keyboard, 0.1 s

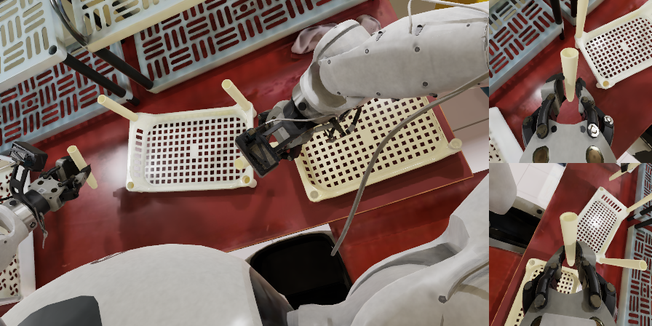R -184 690 175, -72 61 -33, -55 -22 80, 18. L -605 746 186, 33 63 71, 90 2 -43, 19. Camera 862, -29 93 22, 96 29 0

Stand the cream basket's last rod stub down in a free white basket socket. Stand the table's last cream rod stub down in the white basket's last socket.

R> a9 r2 s3 k3 e2 j2 x18 L> d9 r7 i3 l1 x19
